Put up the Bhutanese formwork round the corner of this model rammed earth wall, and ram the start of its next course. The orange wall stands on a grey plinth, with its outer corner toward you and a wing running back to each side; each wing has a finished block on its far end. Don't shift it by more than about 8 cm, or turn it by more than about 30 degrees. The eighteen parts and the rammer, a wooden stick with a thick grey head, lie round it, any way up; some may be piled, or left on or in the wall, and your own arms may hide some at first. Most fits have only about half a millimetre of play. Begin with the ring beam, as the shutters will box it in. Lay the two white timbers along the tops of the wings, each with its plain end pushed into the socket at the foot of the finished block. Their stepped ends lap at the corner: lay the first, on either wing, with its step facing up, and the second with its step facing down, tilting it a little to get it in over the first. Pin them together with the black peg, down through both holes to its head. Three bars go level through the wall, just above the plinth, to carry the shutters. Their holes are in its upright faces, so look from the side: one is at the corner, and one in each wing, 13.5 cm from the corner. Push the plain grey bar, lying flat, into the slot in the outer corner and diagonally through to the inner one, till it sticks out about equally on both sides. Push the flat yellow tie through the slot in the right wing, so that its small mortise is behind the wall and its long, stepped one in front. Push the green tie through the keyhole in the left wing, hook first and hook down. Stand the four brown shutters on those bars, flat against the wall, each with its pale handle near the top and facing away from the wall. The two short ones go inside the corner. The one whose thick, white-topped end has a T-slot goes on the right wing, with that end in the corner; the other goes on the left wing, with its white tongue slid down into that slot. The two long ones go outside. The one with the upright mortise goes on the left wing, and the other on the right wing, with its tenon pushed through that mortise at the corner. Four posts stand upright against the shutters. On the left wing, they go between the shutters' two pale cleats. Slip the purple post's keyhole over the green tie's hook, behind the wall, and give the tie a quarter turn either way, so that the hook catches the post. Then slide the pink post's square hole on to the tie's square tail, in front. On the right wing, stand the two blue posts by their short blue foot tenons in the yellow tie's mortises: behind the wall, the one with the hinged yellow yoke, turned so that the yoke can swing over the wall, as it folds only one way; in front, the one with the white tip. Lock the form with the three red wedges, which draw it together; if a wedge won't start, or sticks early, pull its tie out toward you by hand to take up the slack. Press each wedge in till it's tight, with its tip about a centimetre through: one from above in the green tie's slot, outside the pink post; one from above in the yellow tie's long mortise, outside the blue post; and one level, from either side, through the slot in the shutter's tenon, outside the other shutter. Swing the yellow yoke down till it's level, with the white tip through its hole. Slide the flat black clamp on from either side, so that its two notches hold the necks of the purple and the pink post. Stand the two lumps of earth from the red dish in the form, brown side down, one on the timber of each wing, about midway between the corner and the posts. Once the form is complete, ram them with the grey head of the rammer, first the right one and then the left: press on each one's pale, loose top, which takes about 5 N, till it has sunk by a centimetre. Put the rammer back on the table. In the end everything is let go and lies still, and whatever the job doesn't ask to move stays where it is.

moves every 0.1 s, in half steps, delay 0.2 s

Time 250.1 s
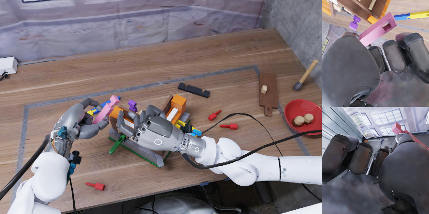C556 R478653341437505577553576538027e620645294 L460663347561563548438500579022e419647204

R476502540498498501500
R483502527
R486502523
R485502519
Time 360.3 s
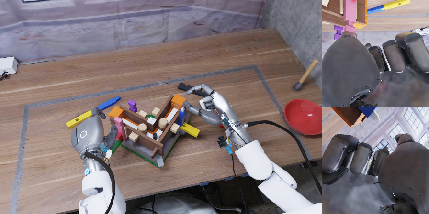C556 R523665364406515531471511405026e618662241 L461669345517574565427465559030e443664205

R489492528509482488500 L433470556485510501500
R495494519506490493500 L452470540495504503500
R495496519508490492500 L452484538496504501500
R488500518509484488500 L455508545486508497500
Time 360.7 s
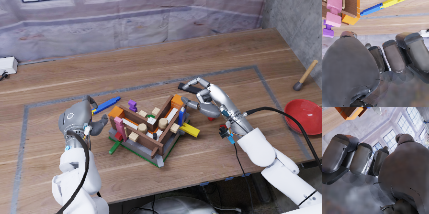C556 R521663367404519522482518403026e620661250 L454667353523580556432473568030e433661215

R488496526509482486500 L431504556484506498500
R493498519506490493500 L452492540494502501500
R493498519506490491500 L454498539496500501500
R488504518507484487500 L459524542489504495500
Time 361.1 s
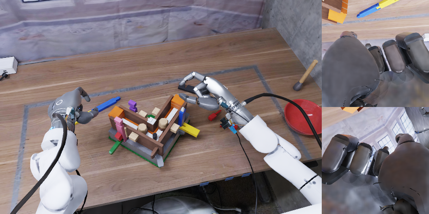C556 R519662370404525513493525403026e621660259 L446669360528584547435481573030e428658223

R490498526511484486500 L445528551487504495500
R495500519506492491500 L459510534
R493504519507490489500 L464516533496500499500
R488506518508486485500 L469538538493502496500
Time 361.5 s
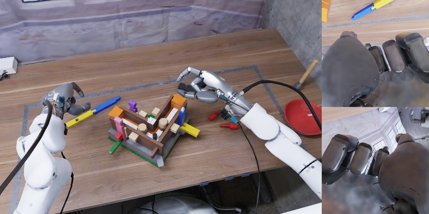C556 R517662373405531505505530405026e621658268 L439674368532586540436488576030e425656230

R488502526510484484500 L459548544491500494500
R492500519506490491500 L475526529
R493504521507492489500 L480530526497500497500
R490510518508488483500 L483548531497502497500
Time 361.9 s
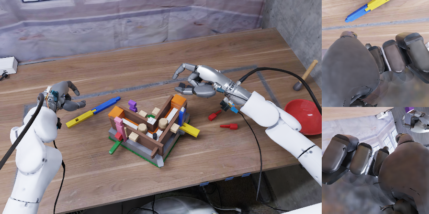C556 R514662376408539498516534408026e620655276 L432681374535587535437494577030e424655235

R488506524510486482500 L478562534495502495500
R485506529511484480500 L484564531495502495500
R483510531512482476500 L487566528
R488506526510488482500 L495550519497500497500
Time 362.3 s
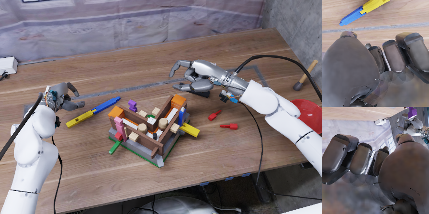C556 R512663379413549492529537412026e618652285 L429690380538587533438497578030e425655240

R485506527511488480500 L503544513
R481518526510484474500 L505540514
R478514534513484470500 L504530507
R477516536514484468500 L503512503
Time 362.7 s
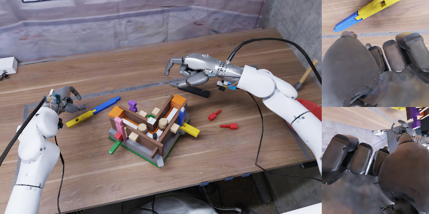C556 R509666383423563487544538419026e613647297 L428700383539587531438500578030e427655244

R478520534514484468500
R477520536514486468500
R478524534514488468500
R476528531514490466500
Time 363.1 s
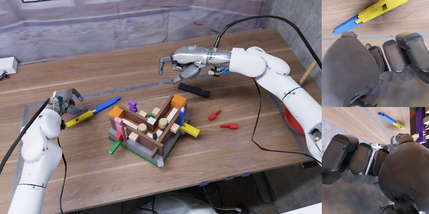C556 R505670389441580486561533428026e606639309 L428703384539587531438500578030e428656244

R476534531512492466500
R476536531510492465500
R476542531511494463500
R477544529513494464500
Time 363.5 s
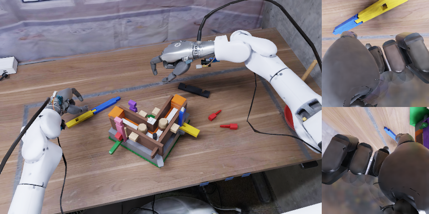C556 R501677395463592491573523436026e596631318 L429703384539587531438500578030e428656244

R486526517507496479500
R491526512504500484500
R494534515504500484500
R489536510504498484500
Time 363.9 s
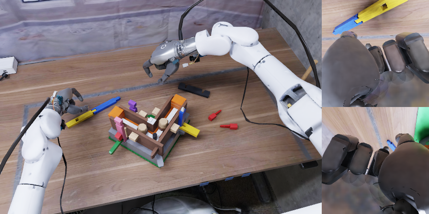C556 R497684400482598496579512440026e586624324 L428703384539587531438500578030e428656245

R491526510503500488500
R496522509502502492500
R499520506
R499518504501500496500
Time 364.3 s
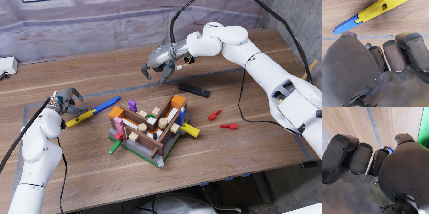C556 R496690402491600498580506440026e581622325 L428703384539587531438500578030e428656245

R500518502
R498516501
R500518502501500496500
R501514502
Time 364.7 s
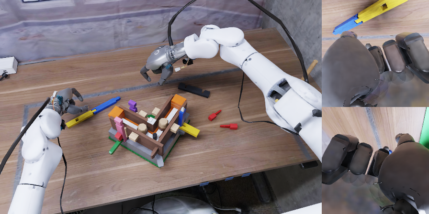C556 R495693403493600499580505440026e578621325 L428703384539587531438500578030e428656245

R500506502
hold
hold
hold
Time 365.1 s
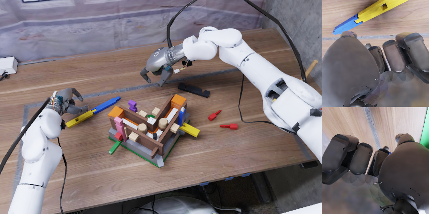C556 R496695403494600499580504440026e577620325 L428703384539587531438500578030e428656245

L507526504
L514550509
L522568509
L524568510
L519554508
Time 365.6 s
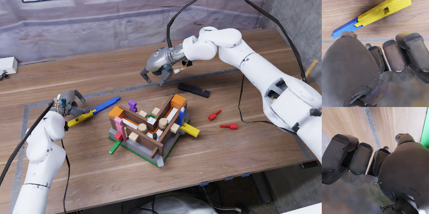C556 R496695403494600499580504440026e577620325 L430709385539587532438499578030e430657246

L515542508
L510532509
L511530507
L507518504500500498490
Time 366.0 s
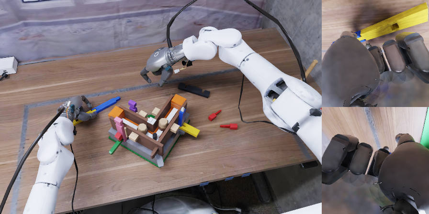C556 R496695403494600499580504440026e577620325 L433719387539587531438500578030e434658249

L505506503500500498490
L504502501498500500475
L502502499500500500479
L500478498500500500483
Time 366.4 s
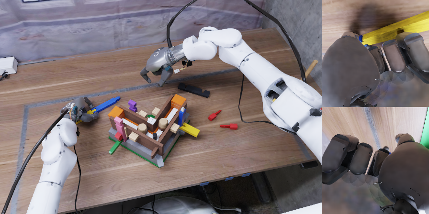C556 R496696403494600499580504440026e577620325 L434722388539586531438500578022e435658250

L501456496500500500483
L498438501502500500483
L496440501
L496464499
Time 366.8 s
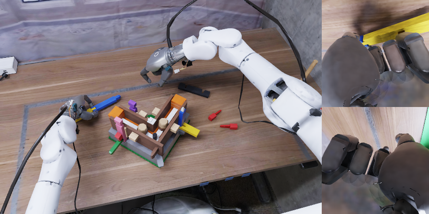C556 R496696403494600499580504440026e577620325 L435717388539586531438500578020e434658249

L496486499
L499502496
L499502496
hold
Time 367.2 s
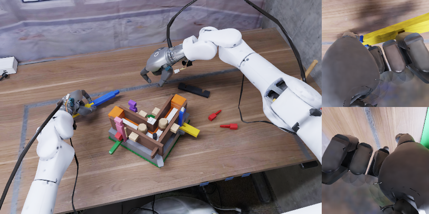C556 R496696403494600499580504440026e577620325 L435711388539586532438500578020e433658249

hold
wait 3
L508478500499508504490
L515456497500514508490
L524438502505524514490
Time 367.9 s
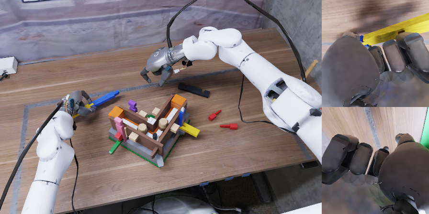C556 R496696403494600499580504440026e577620325 L435711387539587531439500579020e432657248

L533436500504528517490
L535442498503530521490
L537442498505534522490
L538446497505534524490
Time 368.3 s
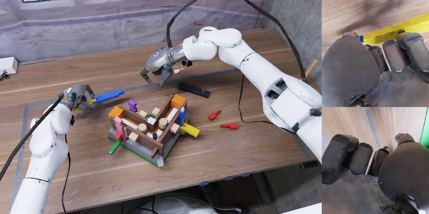C556 R496696403494600499580504440026e577620325 L440701386535590525452494588020e428654248

L536446496504532526490
L542448497504530526490
L542450497504530526490
L542452497504530526490
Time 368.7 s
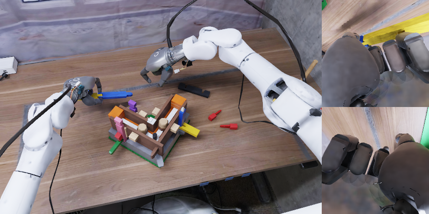C556 R496696403494600499580504440026e577620325 L448691385525595520475486596020e422649249

L542452497506530526490
L544454498506528528490
L544456496505526530490
L546456496507526530490
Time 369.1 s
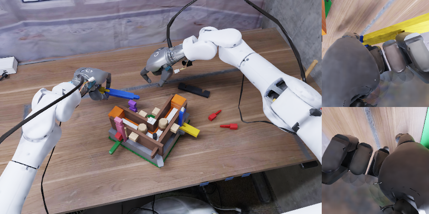C556 R496696403494600499580504440026e577620325 L456683384511598519498481598020e419644253

L548458495507526530490
L548462495507524532490
L550462495507522532490
L555462494509520533490
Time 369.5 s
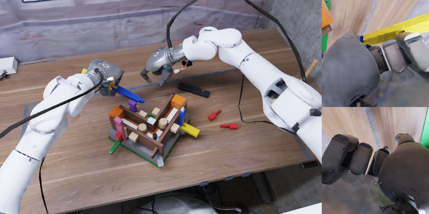C556 R496696403494600499580504440026e577620325 L464676382493597522520480596020e417641257

L557464493511520533490
L561468492511518533490
L561472492509516533490
L566474489511514533490
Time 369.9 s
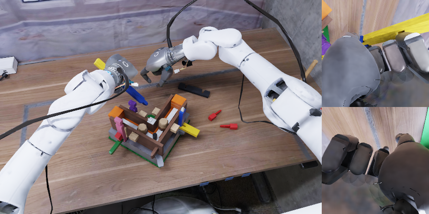C556 R496696403494600499580504440026e577620325 L472670381472591530536481591020e419639263

L564476490512512536490
L569484487510510535490e533496543
L571488486512508536490e541498544
L573492486515506534490
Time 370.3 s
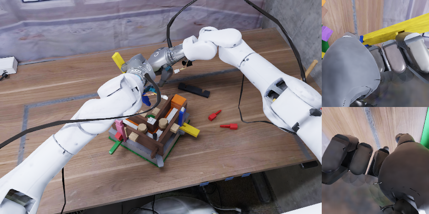C556 R496696403494600499580504440026e577620325 L482666379452579538546486587020e424639270

L576502483513504534490
L552506488506504520490
L546514488503502513490
L532514493507496516490
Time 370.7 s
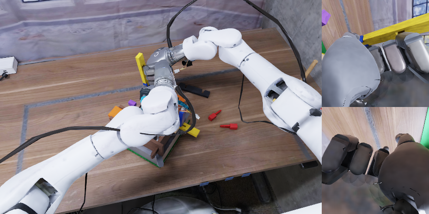C556 R496696403494600499580504440026e577620325 L493665376436562546551490585020e434640277

L542522487505500514490
L533518491504502509490
L520520492501500506490e529524492
L514520493e526526487
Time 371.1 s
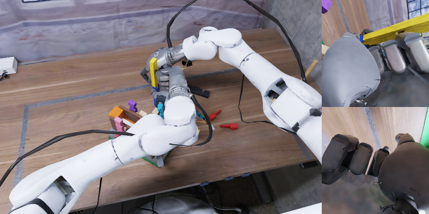C556 R496696403494600499580504440026e577620325 L500667375430553548551491586020e440643279

L514522493500500502490
L509518496
L512518494
L512518494500500502490e522522485
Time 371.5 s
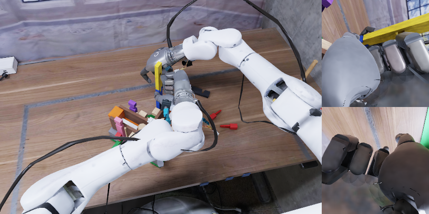C556 R496696403494600499580504440026e577620325 L502670374428551548551491586020e444646277

L511514496e524526483
L510514494
L505508497
hold
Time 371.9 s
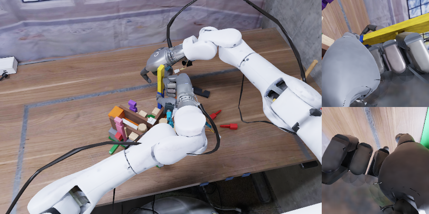C556 R496696403494600499580504440026e577620325 L503672373428550548551491586020e447649275

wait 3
L500502500
L500502500500502502490
L500508500
L500512498e507518481
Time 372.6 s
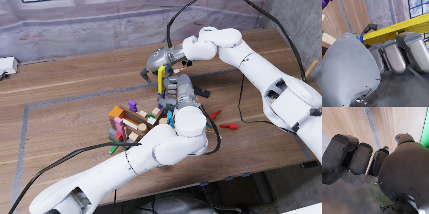C556 R496696403494600499580504440026e577620325 L504673373428550548551492586020e448650274

L499514498e512524476
L503522495
L503520497
L500516498
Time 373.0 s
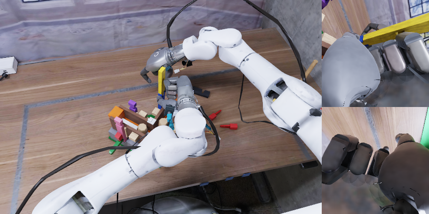C556 R496696403494600499580504440026e577620325 L504674373428549549552492585020e449652272

L500512498e506514483
L499510498e506512485
L499508498
L498504500
